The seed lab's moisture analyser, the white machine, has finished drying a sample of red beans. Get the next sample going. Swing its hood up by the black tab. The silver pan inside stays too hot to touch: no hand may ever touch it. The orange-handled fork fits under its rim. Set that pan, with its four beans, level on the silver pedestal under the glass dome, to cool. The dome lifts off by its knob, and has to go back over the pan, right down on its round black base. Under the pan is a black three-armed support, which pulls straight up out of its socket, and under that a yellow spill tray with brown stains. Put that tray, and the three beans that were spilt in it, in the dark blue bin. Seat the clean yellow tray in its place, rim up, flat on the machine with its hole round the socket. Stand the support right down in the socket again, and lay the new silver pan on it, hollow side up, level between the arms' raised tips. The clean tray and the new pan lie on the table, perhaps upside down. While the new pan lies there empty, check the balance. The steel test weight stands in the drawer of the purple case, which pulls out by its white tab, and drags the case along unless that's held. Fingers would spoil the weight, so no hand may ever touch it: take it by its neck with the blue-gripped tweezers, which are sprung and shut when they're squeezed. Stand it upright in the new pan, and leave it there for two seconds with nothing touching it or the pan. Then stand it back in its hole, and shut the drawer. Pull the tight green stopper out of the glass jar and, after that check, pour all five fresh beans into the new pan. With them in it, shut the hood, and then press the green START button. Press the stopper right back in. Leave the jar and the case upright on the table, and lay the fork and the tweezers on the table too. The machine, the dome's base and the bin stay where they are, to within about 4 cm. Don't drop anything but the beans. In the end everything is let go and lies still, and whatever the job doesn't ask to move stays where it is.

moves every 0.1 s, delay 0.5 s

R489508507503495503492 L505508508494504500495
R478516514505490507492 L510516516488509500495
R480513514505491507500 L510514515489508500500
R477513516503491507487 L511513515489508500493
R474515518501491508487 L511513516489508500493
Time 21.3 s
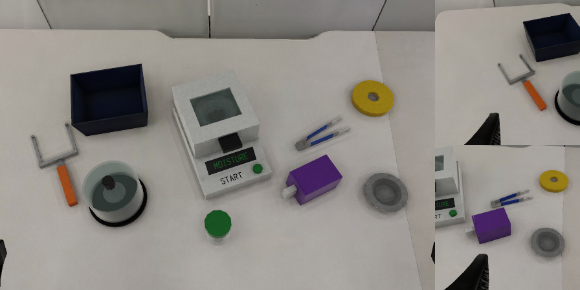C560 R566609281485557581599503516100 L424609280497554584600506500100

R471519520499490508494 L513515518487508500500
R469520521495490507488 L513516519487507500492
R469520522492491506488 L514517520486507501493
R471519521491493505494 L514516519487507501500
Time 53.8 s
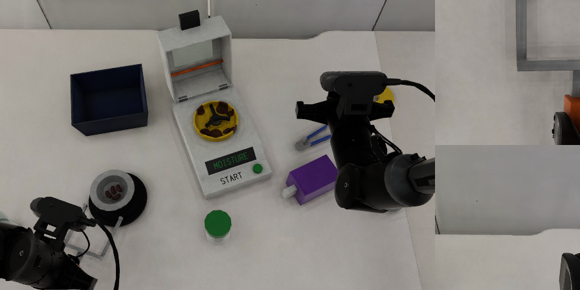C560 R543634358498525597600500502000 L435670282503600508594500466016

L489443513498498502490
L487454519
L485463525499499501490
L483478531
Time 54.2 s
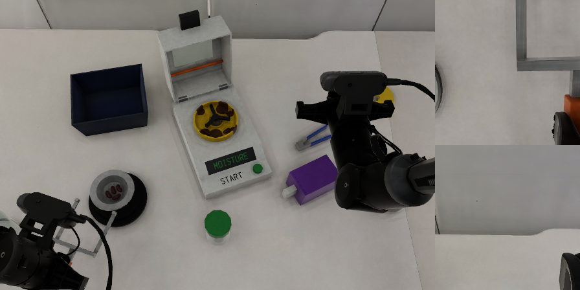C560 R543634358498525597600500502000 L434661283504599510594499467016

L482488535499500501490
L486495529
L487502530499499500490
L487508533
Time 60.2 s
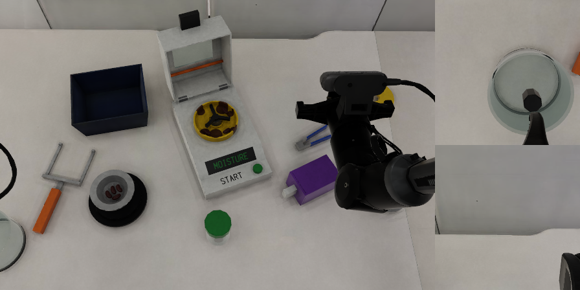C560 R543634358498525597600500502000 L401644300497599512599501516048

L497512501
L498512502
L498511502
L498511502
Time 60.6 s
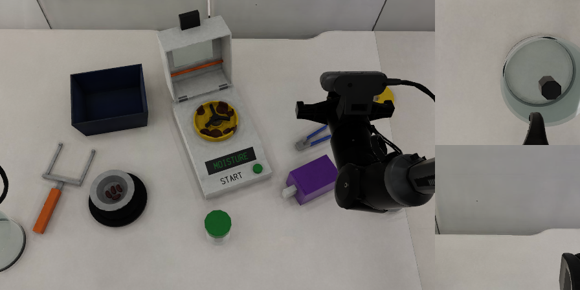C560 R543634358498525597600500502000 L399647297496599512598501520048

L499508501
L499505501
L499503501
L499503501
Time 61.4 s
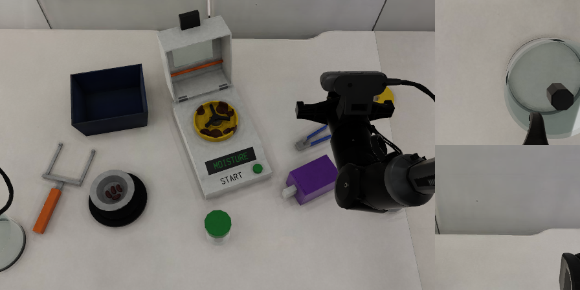C560 R543634358498525597600500502000 L398652297496599512598501522048

hold
hold
hold
L500508501
L500515502
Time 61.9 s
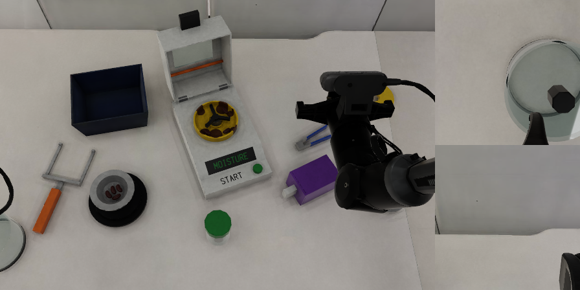C560 R543634358498525597600500502000 L398652297496599513597501522048

L500515503
L500513503501500500496
L500511504
L501511503
L501509503
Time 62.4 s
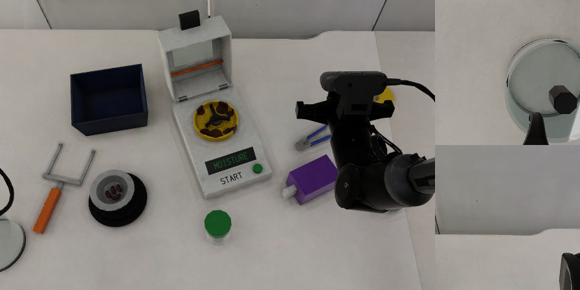C560 R543634358498525597600500502000 L398655297496599512597501523048

L501508502500500500495
L501508502500501500495
L501508502
L501506502
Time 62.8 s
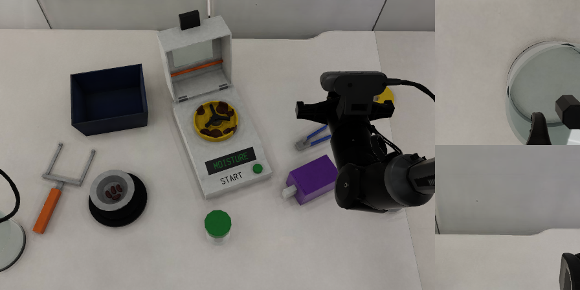C560 R543634358498525597600500502000 L397659298496599513597500524045

L501504502500501500495
L501501501500501500495
L502500501500501500491
L502500501500501500493
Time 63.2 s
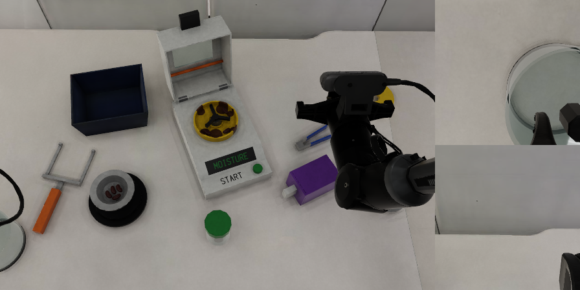C560 R543634358498525597600500502000 L397662298496599513597500524041

hold
hold
hold
hold
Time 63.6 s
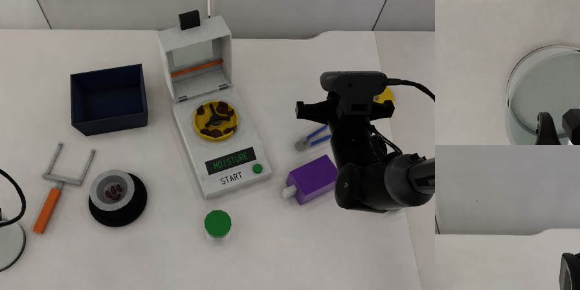C560 R543634358498525597600500502000 L397663298496599513597500524034

hold
hold
L500500500500499500495
L500500500500500500495
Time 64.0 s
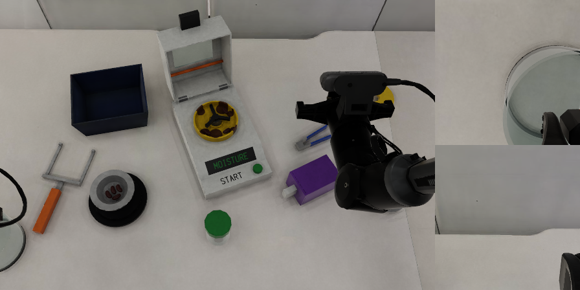C560 R543634358498525597600500502000 L398663298497599513597500523031

L499500500500500500490
L500500500500500500490
L499500500500500500490
L499500500500500500491
L500500500500500500491
L500500500500499500495
L500500500500499500495
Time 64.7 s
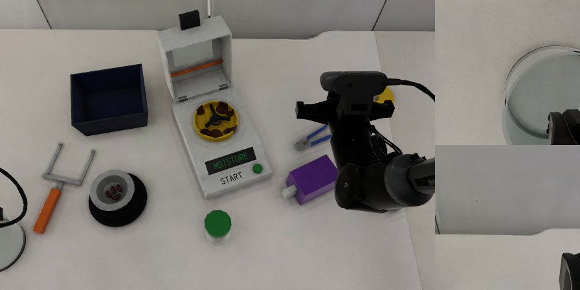C560 R543634358498525597600500502000 L398663298497599513597500523019

L500500500500500500495
L500500500500500500505
hold
hold
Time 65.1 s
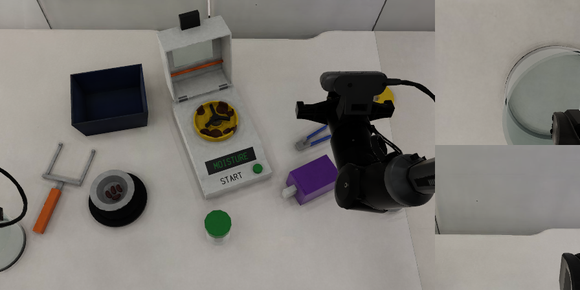C560 R543634358498525597600500502000 L398663298497599513597500523018

L500488500
L500476500
L504470502500502501500
L508469505500504501500
L518470509501508501500
L527470513501511501500
L533473516501513501500
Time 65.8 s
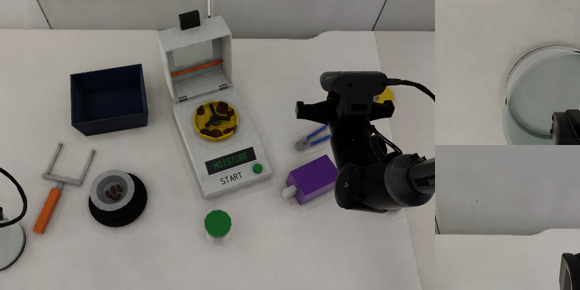C560 R543634358498525597600500502000 L398661298497599513597500523018

L535476517501513501500
L534479517501512501500
L534480518502512501500
L535480519502512501500
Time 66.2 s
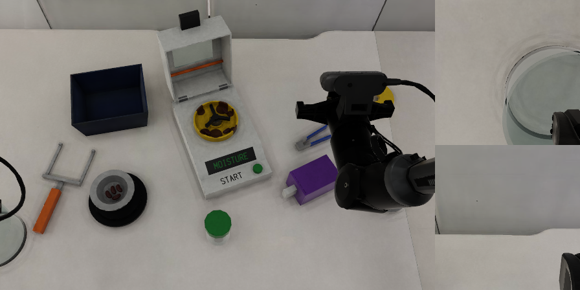C560 R543634358498525597600500502000 L403653299498599512598499518018

L535481519502511501500
L535482519502511501500
L536484519501512501500
L536485519501512501500
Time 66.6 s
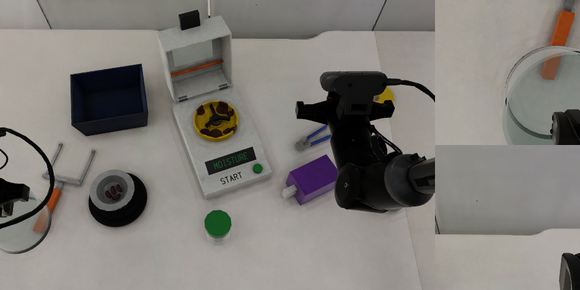C560 R543634358498525597600500502000 L415648304500599512600499503018

L536486519501512501500
L536487520501512501500
L529490516501509501500
L525494515501508501500
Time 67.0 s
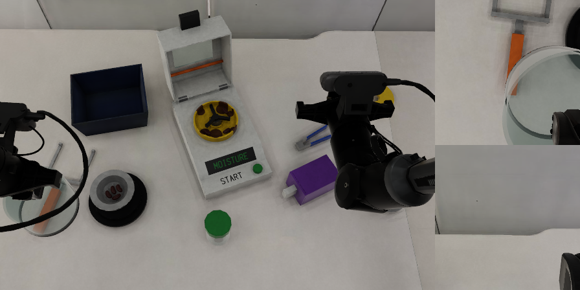C560 R543634358498525597600500502000 L429643310502599513599499488018

L522498513501507501500
L517498512501506501500
L512501510502505501500
L509503509503503500500
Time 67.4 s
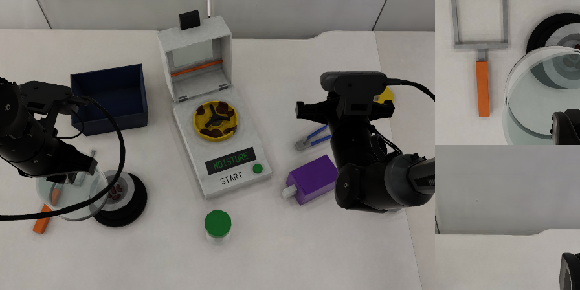C560 R543634358498525597600500502000 L441640315504599512597499474018

L507505509503503500500
L505503508503502500500
L503503506
L501504504
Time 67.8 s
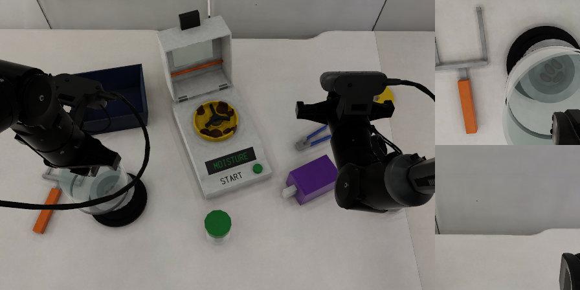C560 R543634358498525597600500502000 L447642317504599510595499468018

L501505504
L501505504
L501504504
L501501503
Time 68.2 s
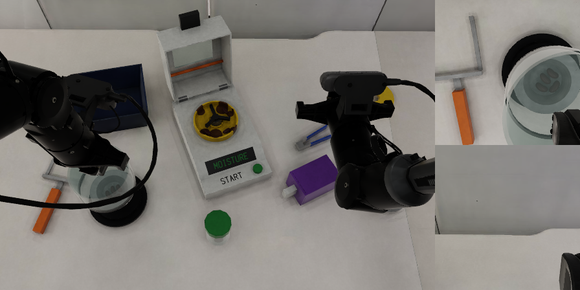C560 R543634358498525597600500502000 L448644319504599511594499467018

L501499503
L501498503
L500497504
L500497503
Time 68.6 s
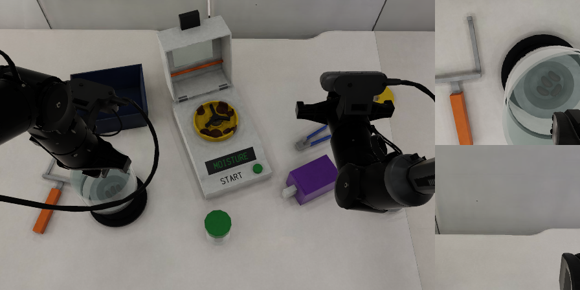C560 R543634358498525597600500502000 L448646319504599511594500467018

L500497503
L500497503
L500497503
L501497502
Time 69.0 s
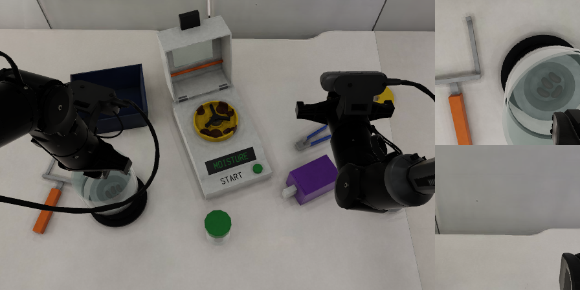C560 R543634358498525597600500502000 L449647319504599511594500466018

L501498502
L501498502
L501498502
L500498501
L500498501
L500498501
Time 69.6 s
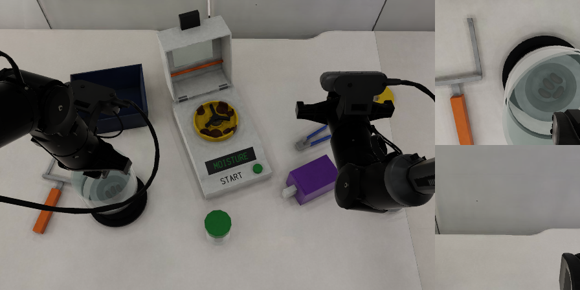C560 R543634358498525597600500502000 L449647319504599512594500466018

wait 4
L500505500
L500509499
L500508499
L499508497
L499513496
L499518495
L498521495
L499522495
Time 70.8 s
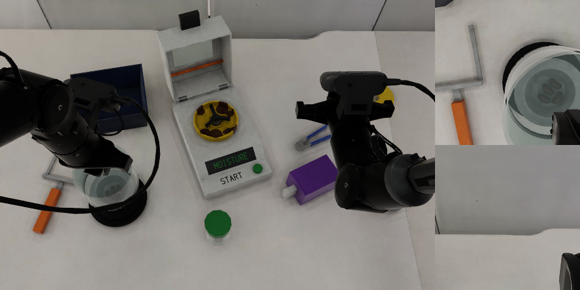C560 R543634358498525597600500502000 L449647321505599514594500466018

L499522496
L499522496
L499517496
L499516495
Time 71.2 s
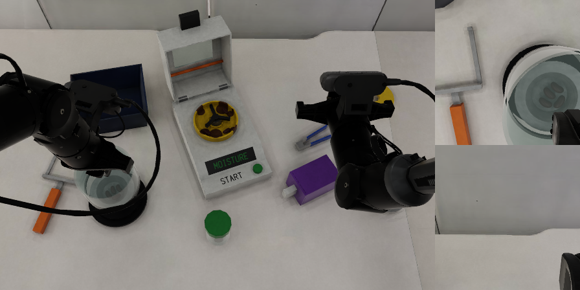C560 R543634358498525597600500502000 L449649321505599515594500466018

L499515495
L499515495
L499512494
L499509494
